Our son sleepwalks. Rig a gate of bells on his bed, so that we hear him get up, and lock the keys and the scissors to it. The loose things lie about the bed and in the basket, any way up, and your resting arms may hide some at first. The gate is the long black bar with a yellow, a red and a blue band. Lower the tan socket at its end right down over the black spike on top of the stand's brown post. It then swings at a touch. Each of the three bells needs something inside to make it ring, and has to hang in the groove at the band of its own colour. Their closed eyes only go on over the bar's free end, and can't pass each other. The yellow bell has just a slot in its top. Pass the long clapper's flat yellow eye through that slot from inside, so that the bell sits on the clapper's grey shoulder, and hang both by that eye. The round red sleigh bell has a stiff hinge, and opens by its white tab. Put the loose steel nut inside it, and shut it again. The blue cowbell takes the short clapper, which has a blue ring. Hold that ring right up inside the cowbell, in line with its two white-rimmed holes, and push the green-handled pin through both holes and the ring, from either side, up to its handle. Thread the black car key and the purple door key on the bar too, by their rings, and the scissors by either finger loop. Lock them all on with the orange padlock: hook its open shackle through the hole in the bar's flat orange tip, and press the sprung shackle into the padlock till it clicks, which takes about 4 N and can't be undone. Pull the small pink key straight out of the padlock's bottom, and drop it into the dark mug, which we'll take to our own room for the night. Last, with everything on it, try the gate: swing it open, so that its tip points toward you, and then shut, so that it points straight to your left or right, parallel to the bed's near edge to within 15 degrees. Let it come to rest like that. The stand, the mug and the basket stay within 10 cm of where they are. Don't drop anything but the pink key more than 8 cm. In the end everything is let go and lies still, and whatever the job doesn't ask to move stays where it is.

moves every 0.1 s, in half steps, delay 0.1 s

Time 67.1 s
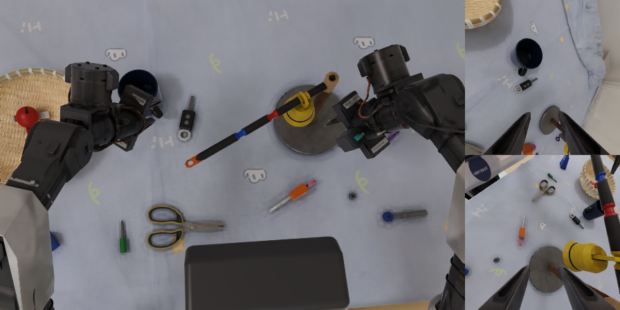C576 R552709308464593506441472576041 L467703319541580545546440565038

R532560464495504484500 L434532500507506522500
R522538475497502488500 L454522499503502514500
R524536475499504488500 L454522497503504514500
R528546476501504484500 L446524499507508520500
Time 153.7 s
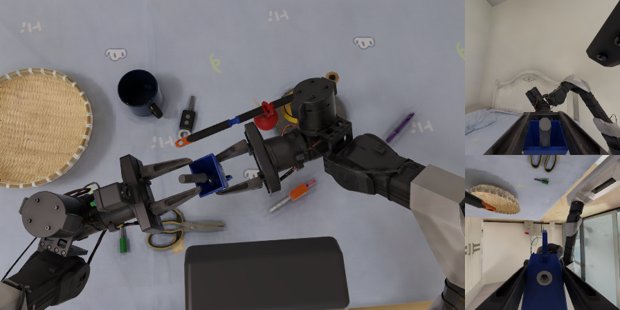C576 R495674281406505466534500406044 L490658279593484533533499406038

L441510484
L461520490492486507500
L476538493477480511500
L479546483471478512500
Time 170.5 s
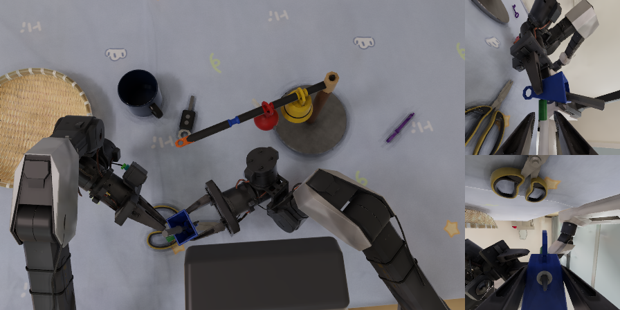C576 R479722266412489453546504412044 L469722266577538449509414450026

R485496511521512509490 L430512470507482508500
R485494509522510507490 L430508470511480509500
R483492509523512509490 L432510468513480511500
R483492509522512507490 L432512466511480511500
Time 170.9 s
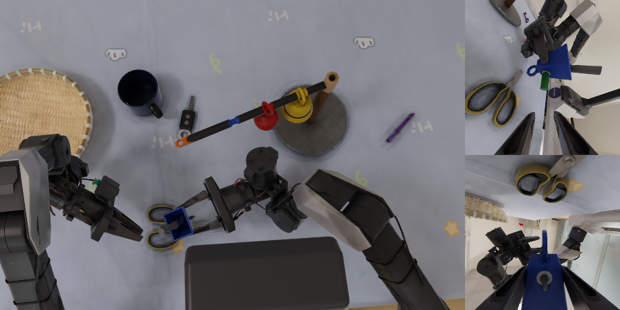C576 R477722269409491459539518410044 L457725261580544459519417447026

R483490511523512509490 L434512462511480511500
R485490511524510507490 L434512460511478513500
R485488511524512507490 L436510460511478513500
R483486513527514510490 L461504476506486508500
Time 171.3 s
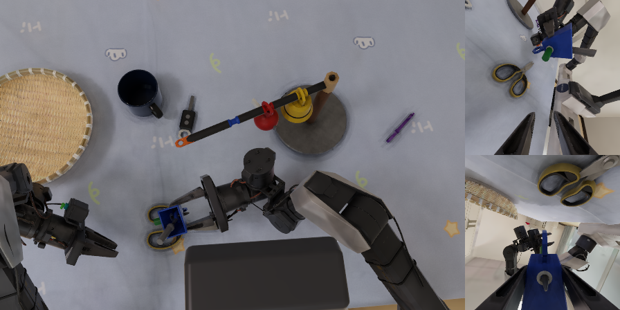C576 R474721271406493467528537411044 L443729253581554475533425443026

R481482513533516512490 L485500491502492504500
R483480513535516510490
R485478511533516510490
R485474509533518510490
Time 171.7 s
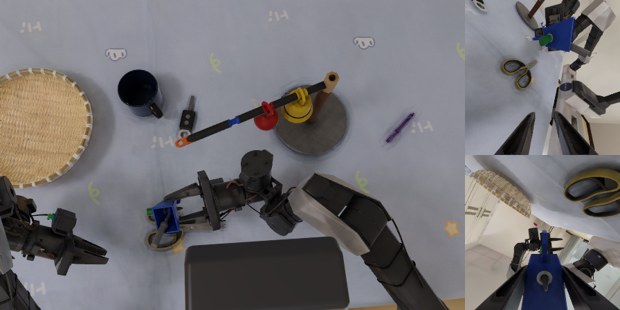C576 R471720274403494475517556419044 L442729252581555478536425444026

R488474505535518510490
R490476499536516508490
R490476501536518506490
R490476501536518504490
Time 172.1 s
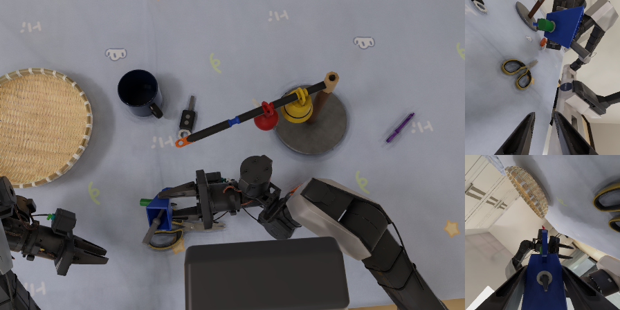C576 R468716276401493488502578437044 L441729252580555478536426444026

R490476501534518504490
R492476504534518502490
R492478504534518500490
R492480504534518500490
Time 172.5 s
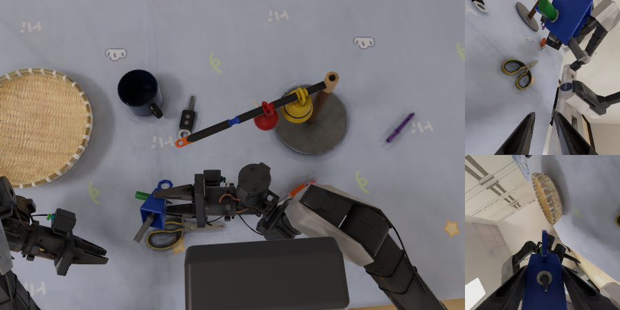C576 R467714277400494499496590456044 L441729252580555478536426444026

R492480504534520498490
R492482506534520496490
R492480507534518496490
R493482510532518496490
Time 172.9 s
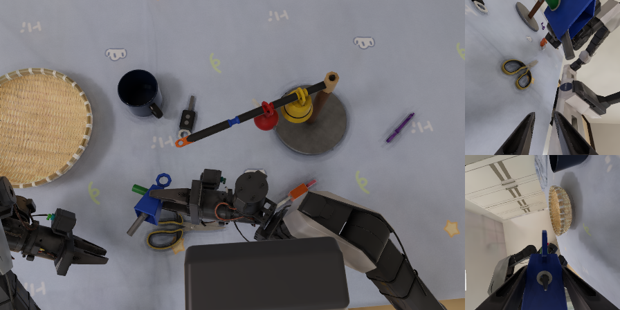C576 R465712279401497513495599484044 L441729252580555478536426444026

R493484510532520494490
R495484510533520492490
R496484508533518490490
R495484512533518490490
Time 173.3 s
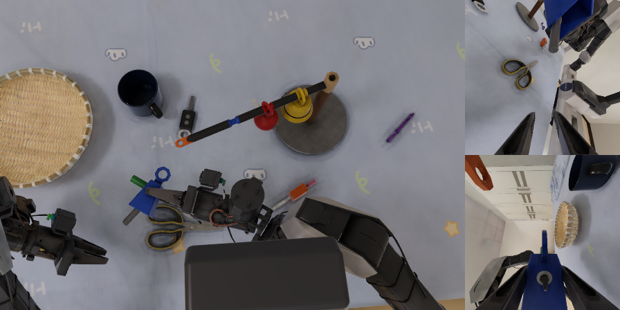C576 R464711282403499525500600505044 L441729252580555478536426444026

R495486512531518488490
R497486512531520488490
R497486512531518486490
R497484512529518486490
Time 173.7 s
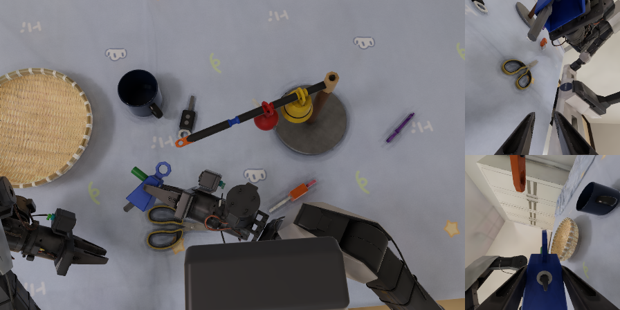C576 R464710285408502540515594530044 L441729252580555478536426444026

R499486514529518484490
R499486512529518482490
R499488512527518482490
R501486512527518482490
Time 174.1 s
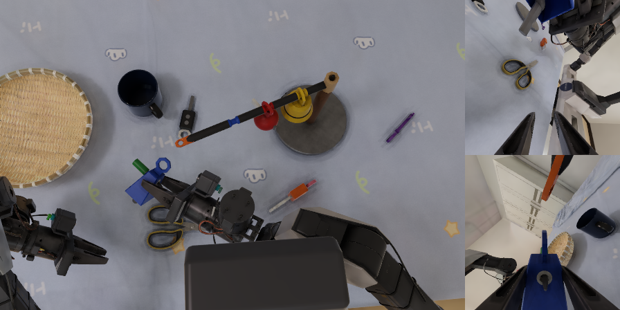C576 R464709288415505553533583545044 L441729252580555478536426444026

R501490512527518480490
R501494512525518478490
R501496510523516477490
R501498510522516475490
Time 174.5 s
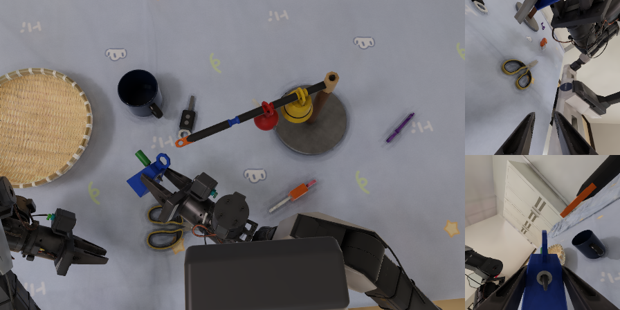C576 R465708291424507564552566554044 L441729252580555478536426444026

R503500510520518473490
R503500510520516471490
R504500508520516471490
R505502510516516471490
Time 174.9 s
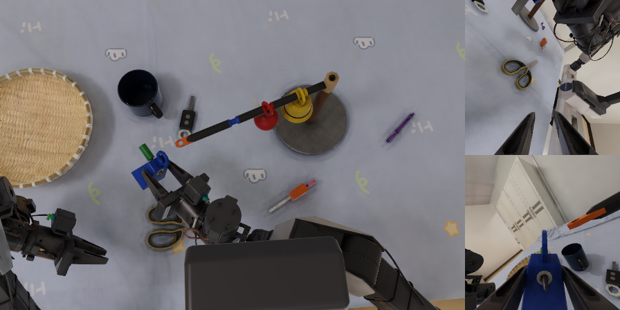C576 R467708294435512575571544555044 L441729252580555478536426444026

R504504508514516471490
R505502510514516469490
R505502510512516467490
R506504508506514466490
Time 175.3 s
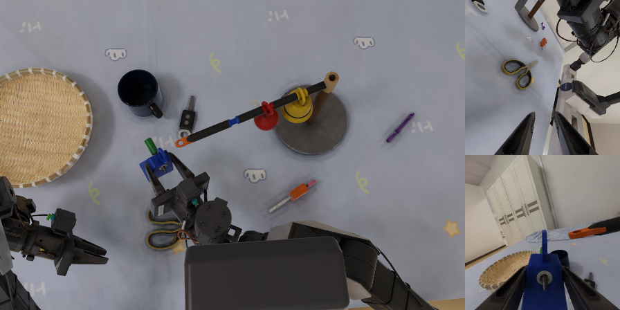C576 R468709297446517583584523550044 L441729252580555478536426444026

R507504508504514466490
R509498509501510476490
R510496507501506486490
R512496505501504490490
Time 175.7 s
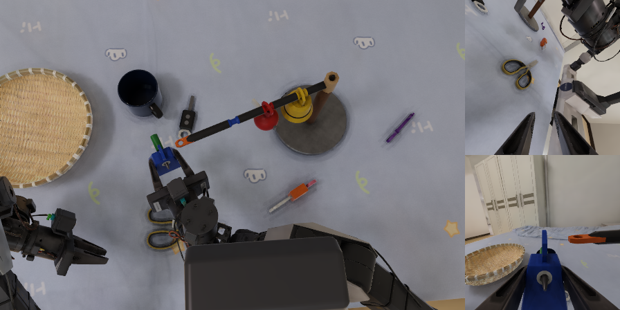C576 R470710299458525587590503543044 L441729252580555478536426444026

R514492507500506492490
R515490509500506492490
R513490509500504494490
R510490507
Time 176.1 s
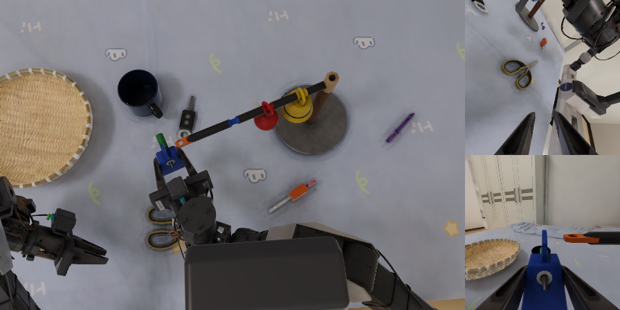C576 R472711299462528588592496540044 L441729252580555478536426444026

R506490502
R504494502
R502496502
R502496502
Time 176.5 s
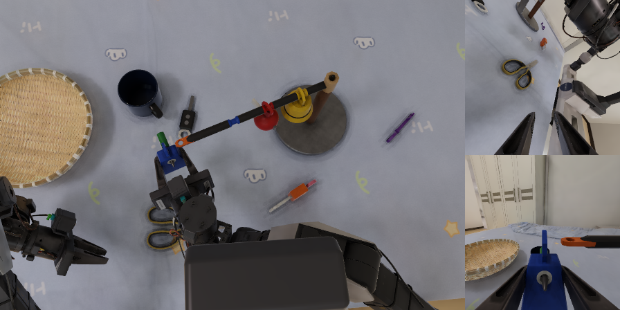C576 R473710300463528588592496540044 L441729252580555478536426444026

R502496500
R502496500
R502496502
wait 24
R508500502
R516498507
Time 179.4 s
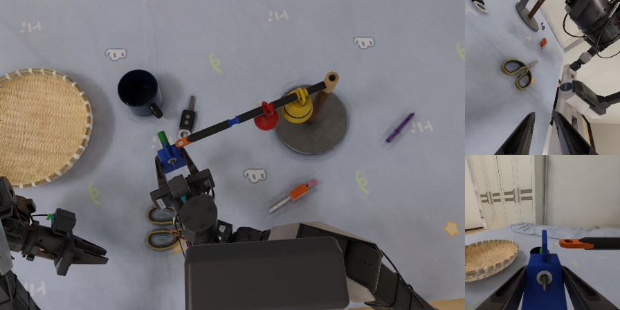C576 R473710300463528589592497540044 L441729252580555478536426444026

R517498509
R513496509
R512496507
R512498505
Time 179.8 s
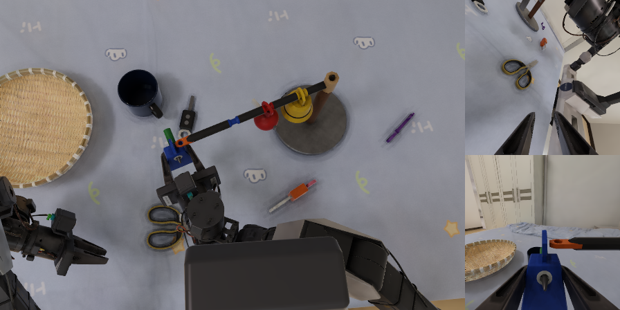C576 R476709302463528589592496539044 L441729252580555478536426444026

R518498507
R521498509
R518498507
R514496507
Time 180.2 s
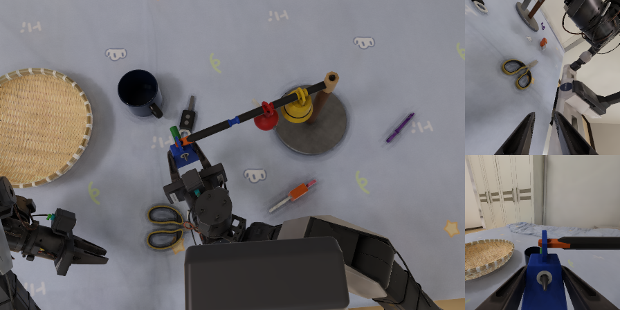C576 R480710303463528589592496539044 L441729252580555478536426444026

R512496505
R514498505
R516498507
R514498507
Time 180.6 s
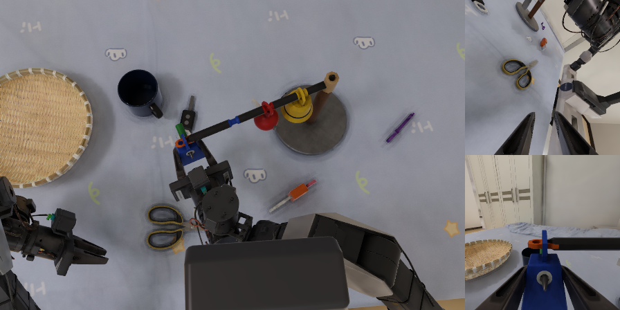C576 R482709304463528589592496539044 L441729252580555478536426444026

R510498505
R506498502
hold
hold
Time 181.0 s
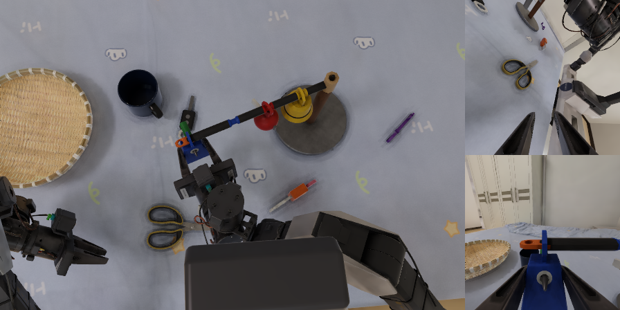C576 R484709305463528589592496539044 L441729252580555478536426444026

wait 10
R525500514
R550500527500502500490
R554496531
R548494527500506500490
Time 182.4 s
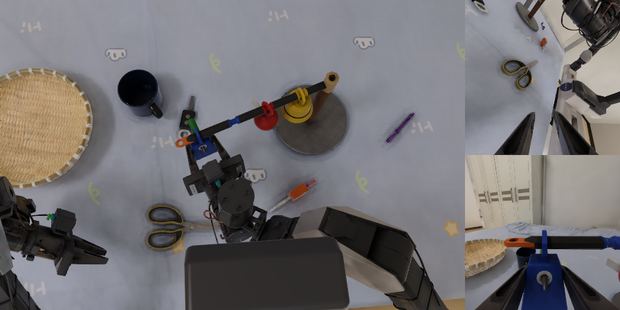C576 R490710308464528589592496539044 L441729252580555478536426444026

R543496521
R537498518
R533496518
R525496514500504502490
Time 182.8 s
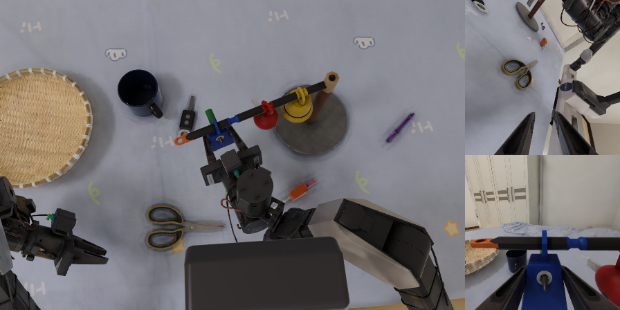C576 R497709312465528589592496538044 L441729252580555478536426444026

R519500509
R516502507
R516504507
R513504509
